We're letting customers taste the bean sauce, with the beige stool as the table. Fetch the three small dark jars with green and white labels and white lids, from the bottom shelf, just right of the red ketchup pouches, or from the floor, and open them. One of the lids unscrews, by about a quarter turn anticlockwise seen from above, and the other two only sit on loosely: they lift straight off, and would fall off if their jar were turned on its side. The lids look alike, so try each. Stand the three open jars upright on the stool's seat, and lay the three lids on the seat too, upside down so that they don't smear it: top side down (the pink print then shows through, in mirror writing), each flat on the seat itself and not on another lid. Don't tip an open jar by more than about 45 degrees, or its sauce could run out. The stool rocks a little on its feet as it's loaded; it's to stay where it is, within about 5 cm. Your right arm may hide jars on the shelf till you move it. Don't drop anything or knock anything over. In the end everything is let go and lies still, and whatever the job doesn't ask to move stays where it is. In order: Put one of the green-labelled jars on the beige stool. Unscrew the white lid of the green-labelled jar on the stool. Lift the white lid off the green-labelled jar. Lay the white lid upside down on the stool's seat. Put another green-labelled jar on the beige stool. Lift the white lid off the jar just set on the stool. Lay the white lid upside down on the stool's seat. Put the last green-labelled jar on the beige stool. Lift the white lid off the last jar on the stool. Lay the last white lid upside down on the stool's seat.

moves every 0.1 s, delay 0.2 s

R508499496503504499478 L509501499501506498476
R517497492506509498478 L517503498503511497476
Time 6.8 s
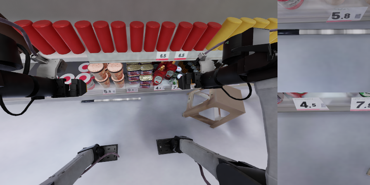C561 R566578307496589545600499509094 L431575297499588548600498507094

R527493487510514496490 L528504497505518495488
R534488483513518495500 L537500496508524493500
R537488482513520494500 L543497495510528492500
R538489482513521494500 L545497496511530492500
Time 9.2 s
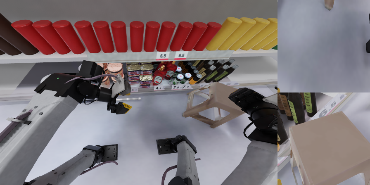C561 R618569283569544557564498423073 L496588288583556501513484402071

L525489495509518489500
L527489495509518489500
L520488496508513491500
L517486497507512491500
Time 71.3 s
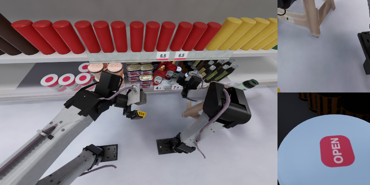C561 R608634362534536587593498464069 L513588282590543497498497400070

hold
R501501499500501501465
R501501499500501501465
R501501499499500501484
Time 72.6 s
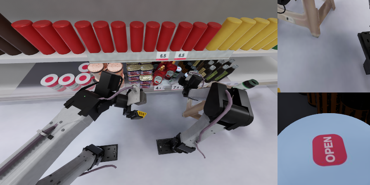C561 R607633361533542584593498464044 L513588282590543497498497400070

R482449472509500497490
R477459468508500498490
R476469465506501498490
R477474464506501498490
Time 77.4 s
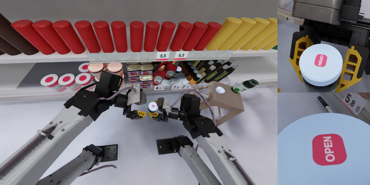C561 R520608284412538530532500595044 L513588282590543497498497400070

R498497496500498503490
R498498498
hold
hold
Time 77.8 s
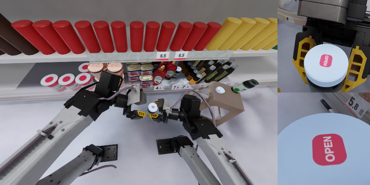C561 R519607283411536528530500595044 L513588282590543497498497400070

hold
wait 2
L506502500
L512504500
L516508499
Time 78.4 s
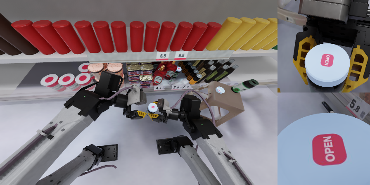C561 R519607283410535528530500596044 L513588282590543497498498400070

L519513498497500503500
L513513500496499504500
L512515502496498504500
L513515503497498503500
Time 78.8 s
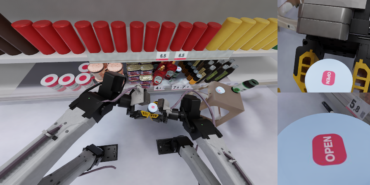C561 R519607283410535528529500596044 L518587282591541497496500400070

L514515501497498503500
L509515501497498504500
L508514501497498504500
L509514502498499504500
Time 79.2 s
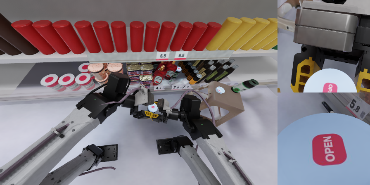C561 R519607283410535528529500596044 L521588282591540497497499400070

L511515502498499504500
L511515502498499504500
L510513502498498503500
L507512502498498503500
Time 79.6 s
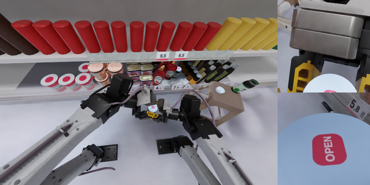C561 R519607283410535528529500596044 L523589282591541496497499400070

L504512502498498504500
L503512502498499504500
L503511501498499503500
L503511501498499503500
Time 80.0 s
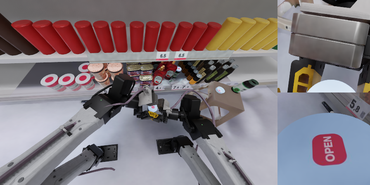C561 R519607283410535528529500596044 L525590282591541497497499400070

L503510501499499503500
L502509501499499503500
L501506501
L501503500
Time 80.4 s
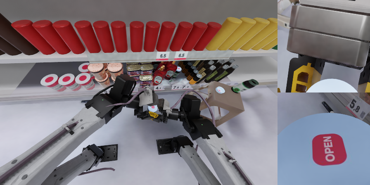C561 R519607283410535528529500596044 L525592283590542497498497400070

hold
hold
hold
hold
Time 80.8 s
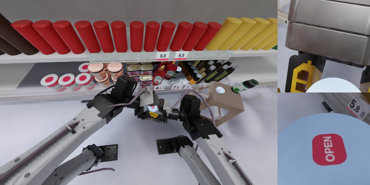C561 R519607283410535528529500596044 L525593283590544498499497400070

L500500500500501500464
L500500500500501500464
L500499500500500500483
R500499498 L499498502501500500489
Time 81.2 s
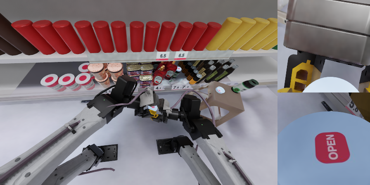C561 R519607283411535528530500595044 L526593282590544497498496400049

R500499498 L499499502501500500489
L499498502501500499489
L500491502
L500483501
L501483501
L501485502503500498490
R509501499 L491488502503500498490
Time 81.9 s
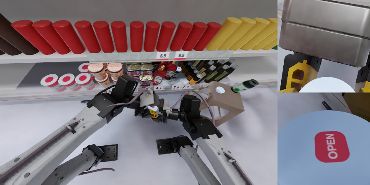C561 R519607282410535527529501596044 L526592282589545496498494400046

R516501496 L482489502
R527495502504504500490 L475487503503500497490
R533487509509507500490 L473482500504502495490
R534478520513512499490 L479478498501502493490
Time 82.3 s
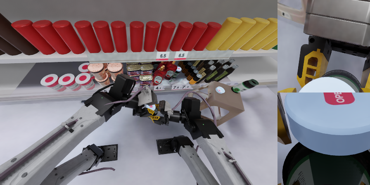C561 R522610279411538526532509594044 L522594283588547497501492400046

R533474526515515498490 L487476499498502492490
R532473528511519499490 L495474500494501490490
R532474527506522500490 L500472503491500490490
R532474528503524501490 L506474504487499490490
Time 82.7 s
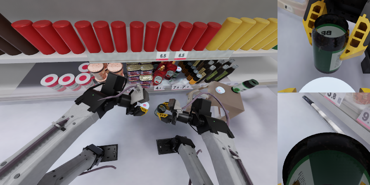C561 R534608284418537543547504588044 L515593284589546496503487401046

R534476528499526502490 L509477505485498491490
R536478528497528503490 L511479505483497491490
R537479529496529503490 L512479504482497491490
R539480528495530503490 L513479503481497492490
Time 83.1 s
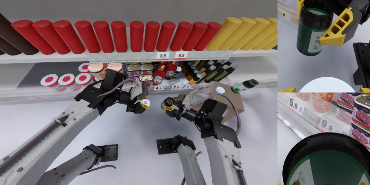C561 R543602293430534563566496575044 L516589287592540494504476403046

R541481528495531504490 L513480503480497492490
R546480527496533503490 L515480502480497493490
R549478526497533502490 L515480501479498493490
R552478524498533502490 L515482500478498493490
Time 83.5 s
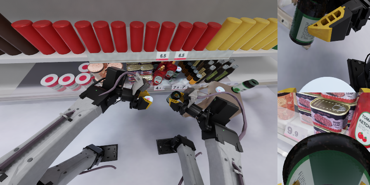C561 R553598301448534578583499556044 L520586290594532495508461408046

R555478524499532501490 L514482501479498493490
R556479522500532501490 L514483500478498494490
R557479521500532500490 L514487500477498495490
R558477520501532499490 L514488500477498495490
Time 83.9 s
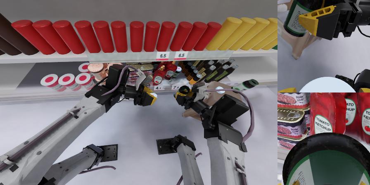C561 R565595307469535588595502532044 L524582293597525495509447416046

R559475519501532499490 L514489500477498495490
R560474518502533498490 L513490500476498495490
R561473517503533498490 L513493500476498496490
R562474516503534498490 L513496501475498497490
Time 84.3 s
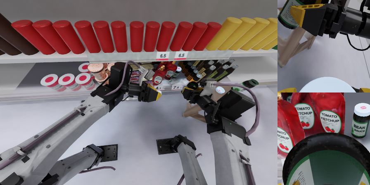C561 R578593313491538592600504508044 L529577295598517495508433426046

R562471514503534498490 L513498502475497497490
R562470512503533497490 L513498504476496497490
R563470510504532497490 L512497504476496497490
R563471505505530496490 L512498505476496498490
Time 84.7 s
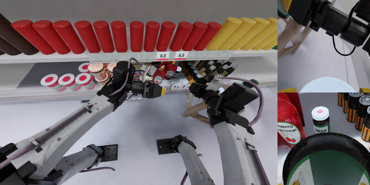C561 R592592318514541590598504483044 L533574297599510494505420440046

R565472501505529496490 L513498506476495498490
R565473498505528496490 L514496507478495497490
R564473497505526496490 L514493508479495496490
R563472496505525496490 L513492508479494496490
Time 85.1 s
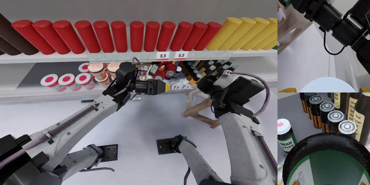C561 R606591321533542584592503462044 L537573298600506496503410457046

R562472496505525496490 L513491509479494496490
R561472497505524495490 L514488509480494495490
R561473496505523495490 L514487510480494495490
R561476498505520495490 L514484511481494495490
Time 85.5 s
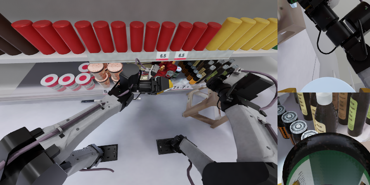C561 R621590322547544577584503446044 L541573300600502500502403475046

R561478499505518495490 L514481511482494494490
R545478498505514495490 L510482508488496495490
R539483499505511494490 L510484507489496495490
R536484501505509494490 L509484507490496495490
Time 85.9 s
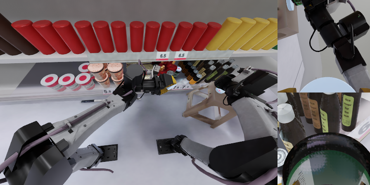C561 R636591323556544570577503436044 L545572303600499505499400494046

R537486502504509494490 L510484506490496495490
R530486500504508495490 L507485505493497496490
R522490498503507495490 L506485505495497496490
R518494497503507496490 L506485505496497496490
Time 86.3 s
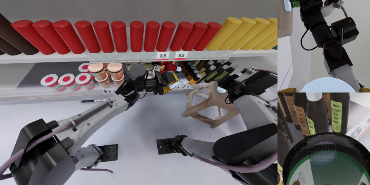C561 R643592325559542569575503434044 L547571305600497508497400505046

R517497496502507496490 L507485504496498496490
R515501495502506497490 L506486503496498496490
R514504494501506498490 L505486503497498496490
R513508493500507498490 L505486503497498496490
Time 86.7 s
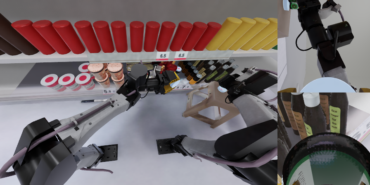C561 R645592326560539569575503434044 L548570306599497510495401511046

R513510493500507499490 L505486503498498497490
R513512492499507499490 L505486503498498497490
R512512492499507500490 L504486502499499497490
R512511492498507500490 L504488501
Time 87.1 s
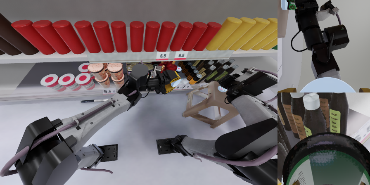C561 R646592326561537570575503434044 L549569306599496512494401515046

R512510492498507500490 L503489501
R512510492498507500490 L503489501
R512510491498507500490 L503489501
R512510491498507500490 L502491500
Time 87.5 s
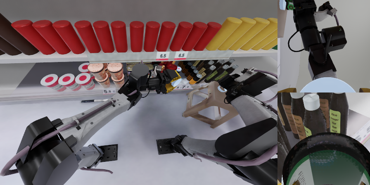C561 R646592326561537571575503434044 L549569307599495512493402516046

R511510492498506501490 L501495500
R509510492498506501490 L501497500
R508510493498505501490
R507510493498505501490
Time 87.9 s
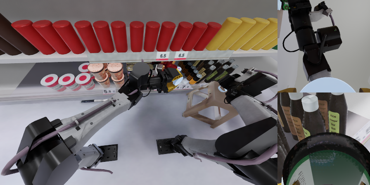C561 R647592326561536570575503433044 L550567307599494512492402516046

R506510493497504501490
R506509494497504501490
R505509494497503501490
R504508495497503501490
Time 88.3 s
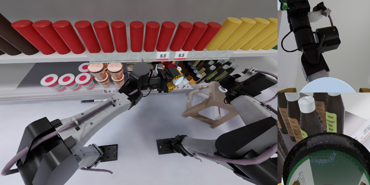C561 R647592326563535569573504432044 L550566307599493513491402516046

R503508496498502501490
R503508497
R502508497
R501508498
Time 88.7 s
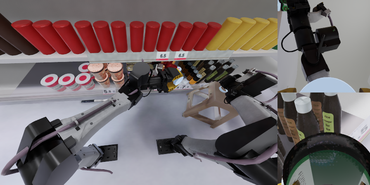C561 R648592325564535568572504431044 L550566307599493513491402516046

R501508498
R501508498
R501508498
R501508498
R501508498
R501508499
R501508499
R501508499
R500508499
R500501498
R500494498
R499485493498498501490
R498475489499496500490
R496474482500491499490
R493474478502486497490
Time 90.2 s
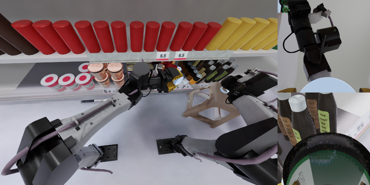C561 R649592323564538566571504429044 L550566307599493513491402516046

R492475475503482496490
R483477481504477495490
R479476489506470495490
R480476493507467495490
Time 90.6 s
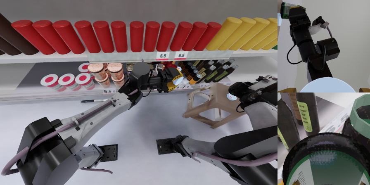C561 R655593310563543565571503429044 L550566307599493513491402516046

R478475503507471495490
R481476509507472494490
R486476512507472494490
R490477509507474495490
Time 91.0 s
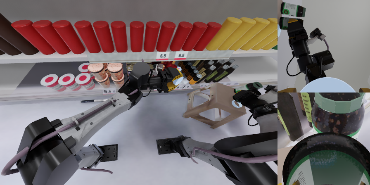C561 R656594301552543574580505441044 L550566307599493513491402516046

R490477510506479494490
R492478508506482493490
R495479506505484493490
R497479505504485494490
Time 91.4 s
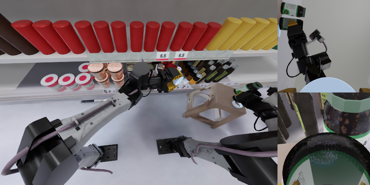C561 R655594301538540583589508455044 L550566307599493513491402516046

R499480504504487493490
R501481502504488492490
R502482501503488492490
R502482502503491492490
